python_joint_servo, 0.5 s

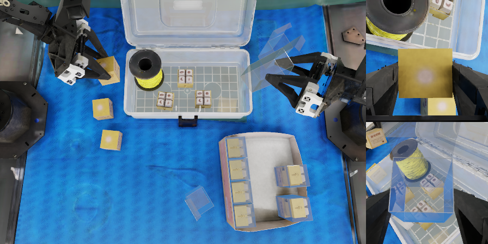R joints 12 -38 74 69 -41 -26, 69 -184 201, 45 85 -26, 75 -52 -41, 51. L joints 42 -22 53 -48 46 57, 101 189 142, -17 -62 -77, -94 -15 32, 39. Camera -138 10 678, 20 0 -98, 1 -100 0
right.servo_j([0.212, -0.665, 1.290, 1.208, -0.713, -0.452])
right.gripper.move(0.051)
left.servo_j([0.736, -0.382, 0.920, -0.840, 0.812, 1.001])
left.gripper.move(0.039)

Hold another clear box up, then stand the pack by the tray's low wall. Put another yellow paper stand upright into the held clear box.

right.servo_j([0.051, -0.340, 1.094, 0.274, -0.568, 0.450])
right.gripper.move(0.040)
left.servo_j([0.661, -0.257, 0.699, -0.901, 0.987, 0.881])
left.gripper.move(0.028)
